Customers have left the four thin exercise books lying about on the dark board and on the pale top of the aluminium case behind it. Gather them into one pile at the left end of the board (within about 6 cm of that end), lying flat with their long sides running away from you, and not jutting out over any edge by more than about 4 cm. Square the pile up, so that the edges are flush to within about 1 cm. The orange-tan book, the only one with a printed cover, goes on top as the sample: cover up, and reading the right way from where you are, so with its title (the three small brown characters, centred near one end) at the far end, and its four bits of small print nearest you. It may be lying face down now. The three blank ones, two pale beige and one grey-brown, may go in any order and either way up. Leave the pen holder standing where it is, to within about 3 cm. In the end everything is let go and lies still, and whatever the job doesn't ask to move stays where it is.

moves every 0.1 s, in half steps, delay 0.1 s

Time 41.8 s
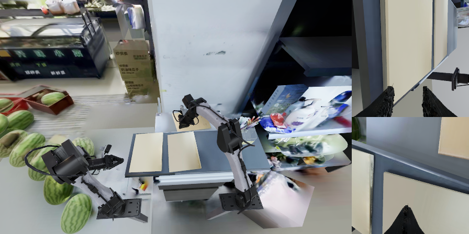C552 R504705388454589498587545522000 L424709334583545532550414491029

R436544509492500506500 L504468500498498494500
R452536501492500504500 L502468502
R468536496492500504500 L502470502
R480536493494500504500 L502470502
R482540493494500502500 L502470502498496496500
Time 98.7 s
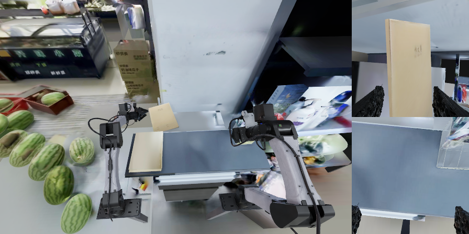C552 R580661347494589545599500513088 L444722436573540555543410507048

L514528491490502493500
L514528491490504493500
L512528491490504493500
L512528491490504493500
L512528491490504493500
L511528489490504493500
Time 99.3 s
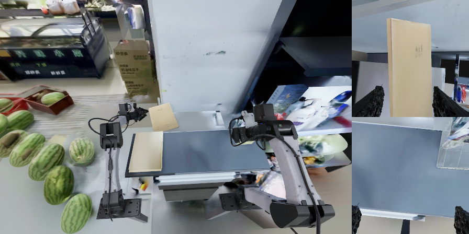C552 R580661347494589545599500513088 L444723436573540555543410508048

L511528489490504493500
L511528489490504493500
L511528489490504493500
L511528489490504493500
L511524489490504493500
L511516489492502494500
L508504494494502494500
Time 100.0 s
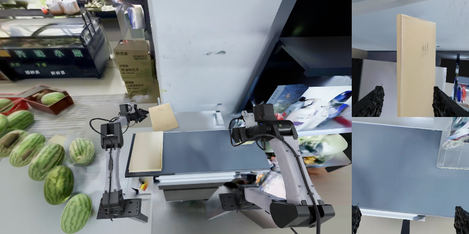C552 R580661347494589545599500513088 L445726436574540554542410510048

L506498496
L504498496
L504498496
L504498496
L502498496
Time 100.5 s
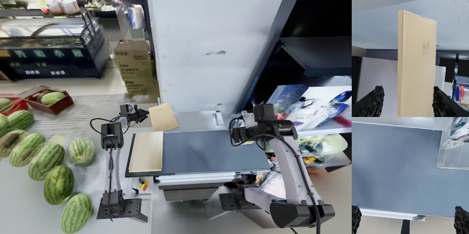C552 R580661347494589545599500513088 L445726435575540553540409511048

L502498496
R479498523504490500495 L504504496
R458494544506480502495 L506508496
R440490567508472502495 L510514493500502500500
R449486567512476503500 L510514493
R444474575518474505495 L512516493
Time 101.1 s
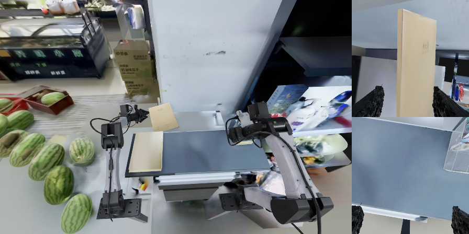C552 R575663349490591541598501521083 L446726435575540553540409511048

R438468579522472505495 L512520495
R421468588524466507495 L512522495
R436472578522474505500 L510522495
R434474574522474507495 L510520499
R428470576522472507495 L512516503
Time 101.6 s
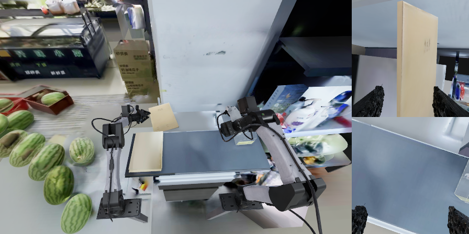C552 R565663359481589542593502537076 L448728435576540552540409511048

R412472583522466507495 L514516507
R428476572520472507495 L511510509
R426480568520472507495 L511502515
R420480568523470509495 L509498520506496502500
R404480575523466509495 L509498522506496502500
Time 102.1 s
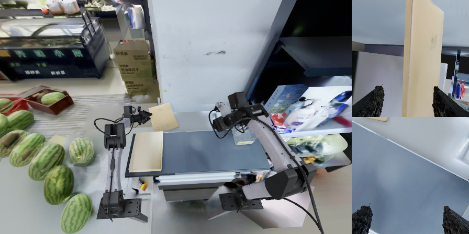C552 R554664367473587542586502552067 L451731435577540550539409512048

R419480566521472509495 L507500518504496504500
R419482564521472509495 L507504518504496504500
R413484563523470511495 L507502518504494504500
R399488567523466511495 L509504520502494504500
R415488557521472509495 L505506518502494504500
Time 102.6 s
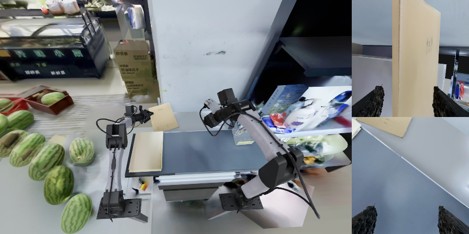C552 R543665374465584540577501564059 L454730437577539550539409511048

R415490557521472511495 L505504520504494504500
R411490557523470511495 L505506518502494504500
R395494562525464513495 L505506518502494504500
R411494553521470511495 L505504516502494504500
R410498549521470511495 L501504512502496504500
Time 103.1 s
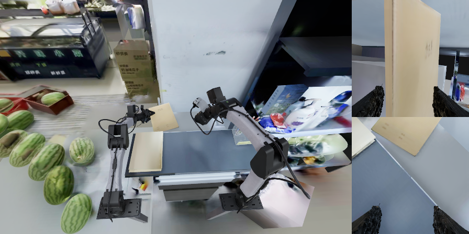C552 R528670381455581537563500578050 L456731439577539550539409511048

R408498549523468511495 L497504510502496504500
R395504554525464513495 L493504510502494504500
R410502545521472511495 L492504508500494504500
R410506543521470511495 L492506506500494504500
R408506543523470513495 L492506506500494504500
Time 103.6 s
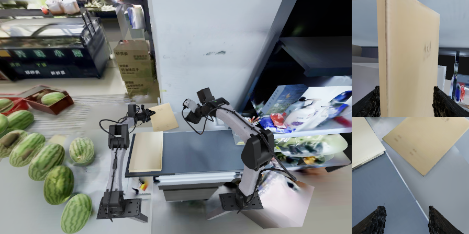C552 R515675386447579532549497587041 L457731439577539551539409510048

R394510548525464515495 L492506506
R412510539521472513495 L492504506
R412514537521470513495 L492506506
R410514537523468513495 L494504504
R396520542527464515495 L494504504
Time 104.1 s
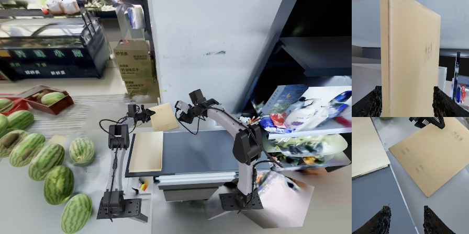C552 R504681390440575528535493594032 L457731439576539551539409511048

R412518533523470513495 L496504504
R413524527521470513495 L496502504
R409522527523470515495 L496502504
R400528531527466517495 L496504504
R413524523523472515495 L496502504
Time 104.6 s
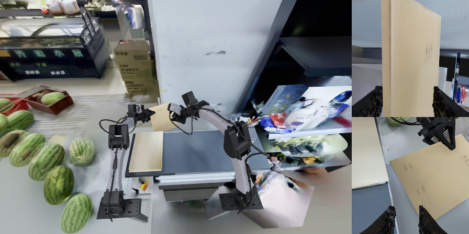C552 R492688394434571523519486597024 L457731440576539551540409511048

R415530519523470513495 L496502504
R411530519525470515495 L496502504
R401536523527466517495 L496502504
R417532514523472515495 L496502504
R418538508523472515495 L496502502
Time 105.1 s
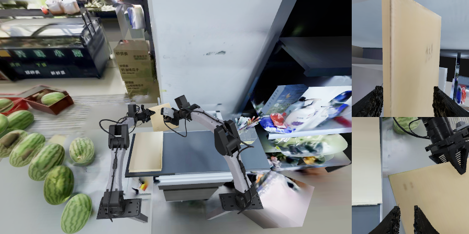C552 R481696396429568518505479598016 L457731440576539552540409511048

R416538506523470515495
R406544509527468517495
R416540504523472515495
R428542496519476513495
R436532499519480515500
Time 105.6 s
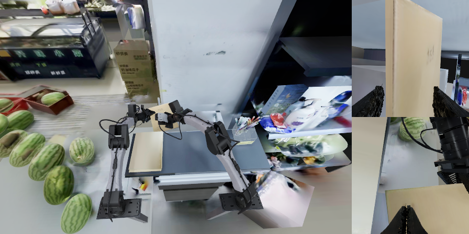C552 R469708397424564512490470595002 L456731440575540552540409512048

R438524503519482515500
R442524503517484513500
R450524501513486511500
R456522500511490511500
R462520500509492510500
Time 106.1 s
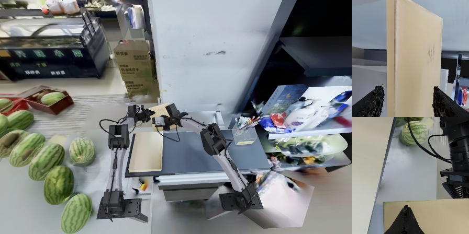C552 R464714396422561510484465592000 L456732440575540553540409511048

R464520502507494510500
R466518500507494510500
R468518498507494510500
R470518496507494510500
R472522494504494508500
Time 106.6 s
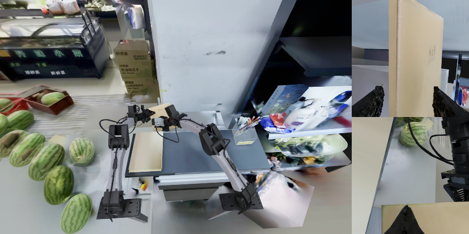C552 R462716397421560511484463591000 L456732440575540552540409511048

R474526493502494506500
R477528491500494506500
R477528491500494506500
R477522491502494506500
R477522491502496506500
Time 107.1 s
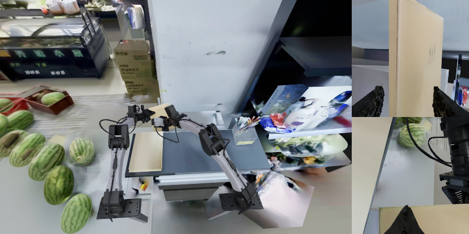C552 R461716397420559511484462591000 L456732440575540552540409511048

R477524491500496504500
R479524491500496504500
R479524491500496504500
R479524491500496504500
R479524491500496504500
R479524491500496504500
R479524491500496504500
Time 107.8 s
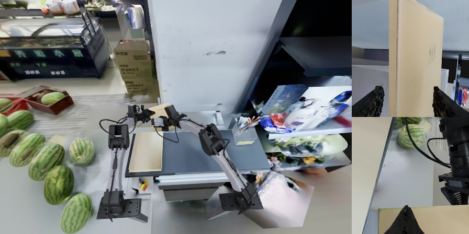C552 R461716397420559511484461591000 L456732440575540552540409511048

R483522491
R488514495
R494502500
R496494504
R498494504
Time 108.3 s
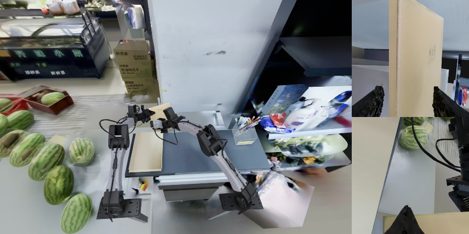C552 R459720395419558510483461590000 L456732440575540552540409511048

R498494504
R498496504
R498496504
R498496504
R500496504
R498496504
R498496504
R498496504
R500494504
R498494504
R498494504
R500496498
R500498492
R501502484
R503502478
R499486480
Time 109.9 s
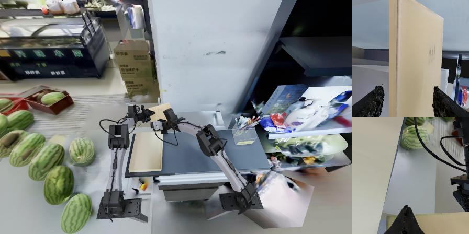C552 R459722394419558509483461590000 L456732440575540552540409512048

R499482478
R499482474
R499484472
R501484472
R502486472
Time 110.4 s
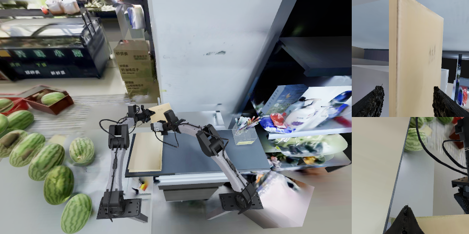C552 R459722393418556510483459589000 L456732440575540552540409512048

R503486476496502496500
R503486480496502496500
R503486482494502496500
R503486482494502496500
R503486482494502496500
R503486482494502496500
R503486482494502496500
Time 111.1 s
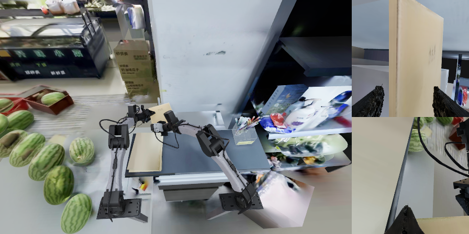C552 R459722392417556510483458589000 L456732440575540552540409511048

R501486484496502496500
R501488488496502496500
R502492492
R504496498
R506496498
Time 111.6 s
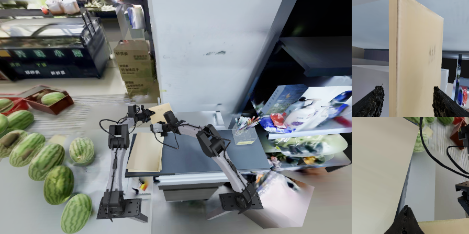C552 R458721390418556510483459590000 L456732440575540552540409512048

R506496498
R506496500
R504496498
R504496498
R506496498
R504496498
R506496498
R506496500
R504496498
R504496498
R504496498
R504496500
R506496498
R509482510
R513466521
R527438521498500496506
R541414518500500498506
R539414516502500500505
R557414511504502496518
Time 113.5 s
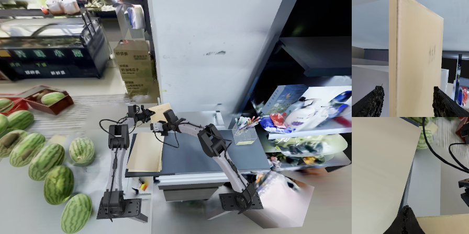C552 R461717389420560508482465592001 L456732440575540552540409511048

R574430500499504488518
R588448489495506480510
R593454487495508476519
R598460489497512474519
R602466489497512472510
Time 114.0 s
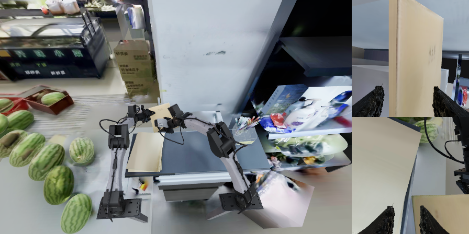C552 R472706384425566506482472594031 L456732440575540552540409511048

R604468488497514472519 L500500500500500500495
R606470488496514470519 L500500502500500500495
R605472486496514470510 L500502500500500500491
R605470484498512470518 L500500500500502498490
R607472482498512470518 L500498500500500498490
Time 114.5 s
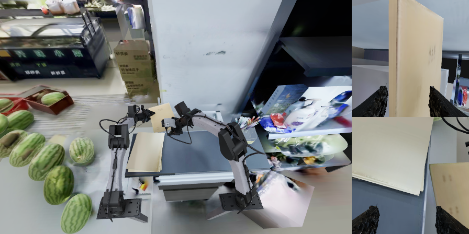C552 R487700378437577506486481597059 L456732440575540552540409511039

R607474480496512470510 L500498500500502498490
R607474480496512470516 L502490500502502496490
R609474478496512470516 L502480500504502492492
R609476476496512470509 L504472500503502490500
R609474474496512470500 L506468500503502490490
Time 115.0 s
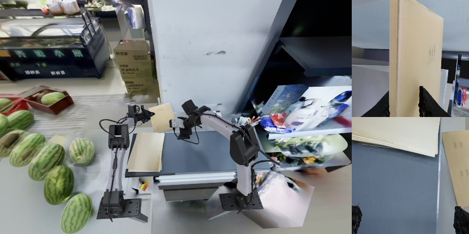C552 R503694371449586506491487599087 L456732440575540553539409512022

R609474472496512470500 L506462500506504492491
R609476470497510472500 L506466500506504494494
R610476468497510472500 L504484496502502496492
R610476466497510472500 L504492496498502496493
R606476466497508472500 L504490496498502498494
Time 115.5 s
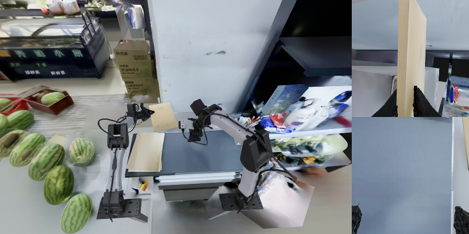C552 R519689364462592506497492600088 L457724440578534553535407508011

R581484478497504478500 L506490494496500502495
R555492489499502484500 L510484495494498504495
R536500498499500488500 L508462496494498504495
R530502502501498490500 L506438498494498504495
R526498505502498492500 L506440498494500502495
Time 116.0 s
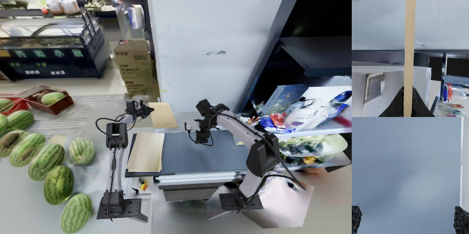C552 R527686360469595506500494600088 L457717441578533553534406508006

R524498507502498492500 L503426486496504500505
R524498507502498494500 L497414474496508500500
R524498507504498494500 L494410468496510498500
R522498507504498494500 L487416451496516498500
R522498507504498494500 L482428433494520496500
